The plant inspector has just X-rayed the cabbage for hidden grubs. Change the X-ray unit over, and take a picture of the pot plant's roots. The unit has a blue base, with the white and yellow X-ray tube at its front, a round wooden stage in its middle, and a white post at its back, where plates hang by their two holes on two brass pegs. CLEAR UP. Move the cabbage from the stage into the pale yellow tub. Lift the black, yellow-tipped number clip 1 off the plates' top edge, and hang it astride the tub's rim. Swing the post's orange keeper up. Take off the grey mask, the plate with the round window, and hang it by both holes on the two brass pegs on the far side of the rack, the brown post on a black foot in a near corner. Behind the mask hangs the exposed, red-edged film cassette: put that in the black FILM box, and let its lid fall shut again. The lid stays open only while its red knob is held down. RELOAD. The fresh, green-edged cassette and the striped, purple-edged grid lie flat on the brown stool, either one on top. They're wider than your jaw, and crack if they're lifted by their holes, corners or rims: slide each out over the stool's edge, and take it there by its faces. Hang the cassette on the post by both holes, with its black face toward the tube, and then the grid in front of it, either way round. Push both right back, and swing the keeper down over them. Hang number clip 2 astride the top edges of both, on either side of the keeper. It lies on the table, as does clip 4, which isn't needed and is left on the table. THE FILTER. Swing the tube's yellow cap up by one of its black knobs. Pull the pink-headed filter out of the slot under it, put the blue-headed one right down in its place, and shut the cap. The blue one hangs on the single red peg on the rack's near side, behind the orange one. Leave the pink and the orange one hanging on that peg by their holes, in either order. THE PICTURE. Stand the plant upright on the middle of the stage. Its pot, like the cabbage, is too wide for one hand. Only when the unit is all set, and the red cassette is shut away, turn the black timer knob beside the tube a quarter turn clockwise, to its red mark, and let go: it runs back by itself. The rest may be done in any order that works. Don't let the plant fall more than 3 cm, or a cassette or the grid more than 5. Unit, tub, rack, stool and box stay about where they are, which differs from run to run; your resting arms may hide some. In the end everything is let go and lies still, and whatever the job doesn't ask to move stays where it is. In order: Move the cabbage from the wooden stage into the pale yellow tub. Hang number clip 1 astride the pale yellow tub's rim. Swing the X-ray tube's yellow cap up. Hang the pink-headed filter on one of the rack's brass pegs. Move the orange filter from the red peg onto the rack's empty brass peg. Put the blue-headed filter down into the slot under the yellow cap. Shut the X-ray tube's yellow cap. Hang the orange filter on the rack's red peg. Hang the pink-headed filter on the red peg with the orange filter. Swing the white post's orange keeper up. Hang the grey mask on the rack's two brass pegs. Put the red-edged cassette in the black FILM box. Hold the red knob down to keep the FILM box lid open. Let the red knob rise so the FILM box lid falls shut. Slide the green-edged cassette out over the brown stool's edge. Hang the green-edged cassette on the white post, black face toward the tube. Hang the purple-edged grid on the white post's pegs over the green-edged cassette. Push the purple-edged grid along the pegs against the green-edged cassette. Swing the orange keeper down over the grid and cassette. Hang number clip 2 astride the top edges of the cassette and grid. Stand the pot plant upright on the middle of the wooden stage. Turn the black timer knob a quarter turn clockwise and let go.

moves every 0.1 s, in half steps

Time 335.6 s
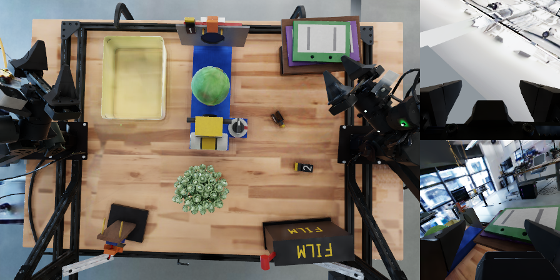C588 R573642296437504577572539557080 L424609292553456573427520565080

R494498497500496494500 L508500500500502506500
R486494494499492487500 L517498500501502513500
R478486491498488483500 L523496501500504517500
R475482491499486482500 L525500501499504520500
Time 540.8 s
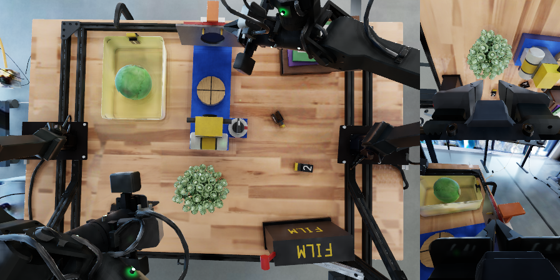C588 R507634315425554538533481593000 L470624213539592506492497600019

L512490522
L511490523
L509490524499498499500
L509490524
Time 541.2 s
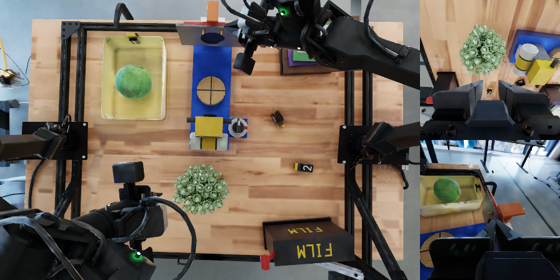C588 R507634315425554538533481593000 L472622218539592507490497599019

L508490526501498499500
L509488527501498499500
L509488527501498499500
L511488529500496497500
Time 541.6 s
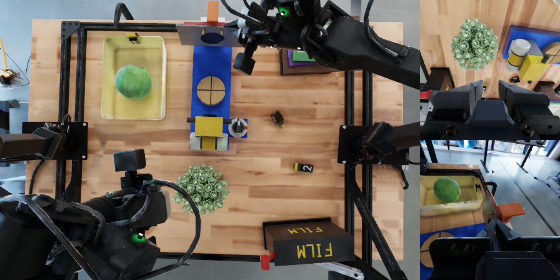C588 R507634315425554538533481593000 L474620224540591508488496599019

L508492523
L508492523
L506490524499498499500
L506490527
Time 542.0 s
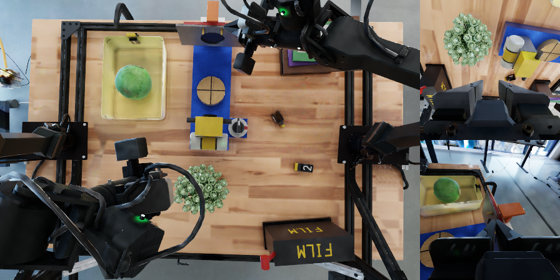C588 R507634315425554538533481593000 L475619229540591508487497599019

L506492527
L508488528501498499500
L506490530
L506492527500498500500
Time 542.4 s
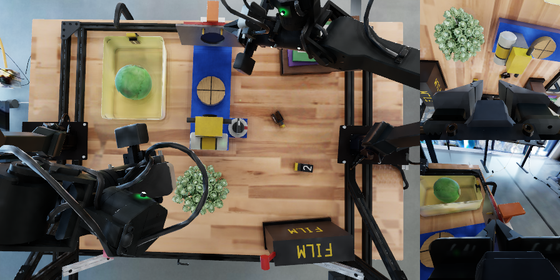C588 R507634315425554538533481593000 L477616234541591509485497599019

L506492524500498500500
L504492524
L504492527501498499500
L504494527
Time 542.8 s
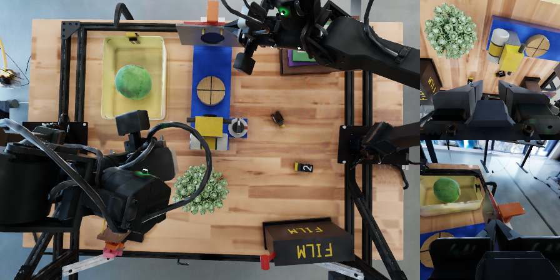C588 R507634315425554538533481593000 L478615240540591510484497599019

L504492527500498497500
L502490528
L503492530501498499500
L503492530
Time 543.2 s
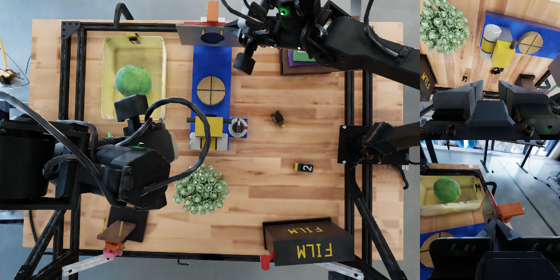C588 R507634315425554538533481593000 L478613246542590510482497598019

L504494524
L502492526500498500500
L501494527
L499494528501498499500
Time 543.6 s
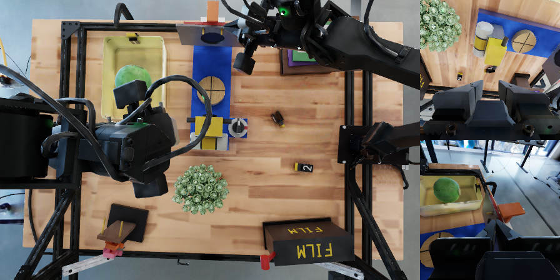C588 R507634315425554538533481593000 L479612251541590511481496598019

L502494528
L501494527
L502492528500498497500
L501494530
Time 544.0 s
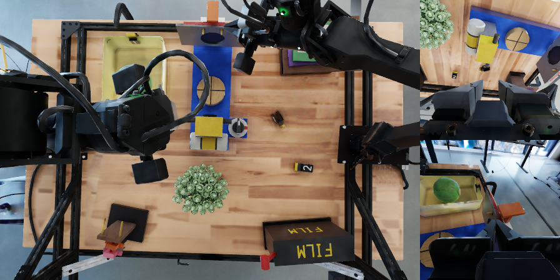C588 R507634315425554538533481593000 L479611257542590512480496598019

L501496524
L499496525
L499496528503500500500
L499496531
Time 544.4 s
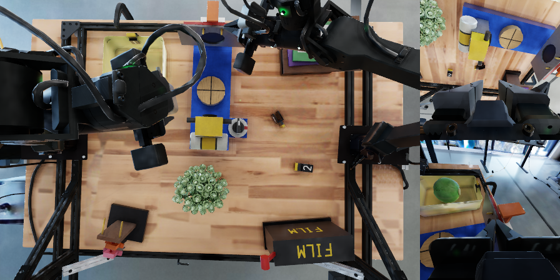C588 R507634315425554538533481593000 L479610263542590513479496598019

L498496530
L499496528501498499500
L501496530
L499496528
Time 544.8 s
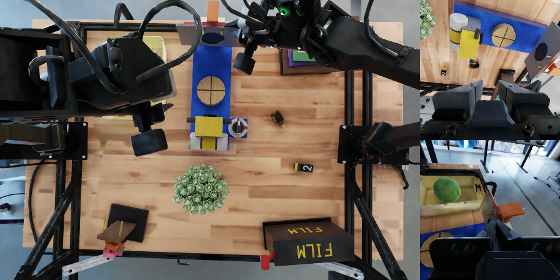C588 R507634315425554538533481593000 L478610269543589515478495597019

L498496527
L498498524
L498500527503500500500
L498500530
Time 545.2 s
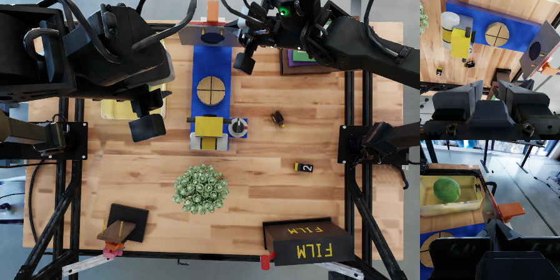C588 R507634315425554538533481593000 L478609274543589515478494597019

L498500530
L498500530
L498500530
L498498530503500500500
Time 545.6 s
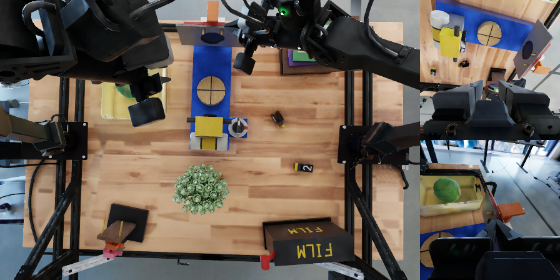C588 R507634315425554538533481593000 L477609280543589516478493597019

L498500524
L498502524
L496504528
L495504530501502501500
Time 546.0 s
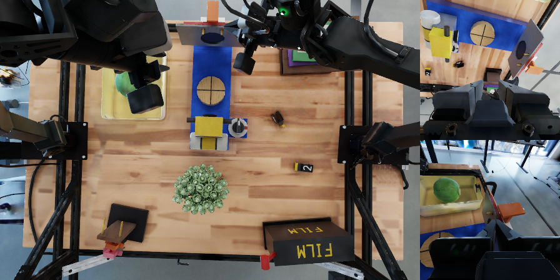C588 R507634315425554538533481593000 L476610286542589517478492597019

L496504528
L499504528
L495504530501500501500
L495504530
